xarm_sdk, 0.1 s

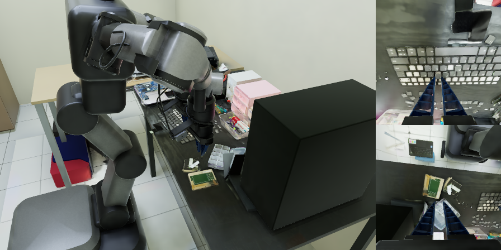R 242 -308 123, 1 0 -100, -14 99 0, 19. L 301 8 23, 0 0 -100, -14 99 0, 14. Camera -76 -990 774, 30 76 -58, 93 -36 0
right.set_servo_cartesian([241.6, -308.3, 122.6, -179.9, 0.5, -172.1])
right.set_gripper_position(158)
left.set_servo_cartesian([301.4, 8.4, 23.2, 179.9, 0.0, -171.7])
left.set_gripper_position(114)

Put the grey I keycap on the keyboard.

right.set_servo_cartesian([241.4, -308.2, 122.7, -179.8, 0.5, -172.1])
right.set_gripper_position(166)
left.set_servo_cartesian([300.4, 8.2, 20.5, 180.0, -0.1, -172.0])
left.set_gripper_position(97)
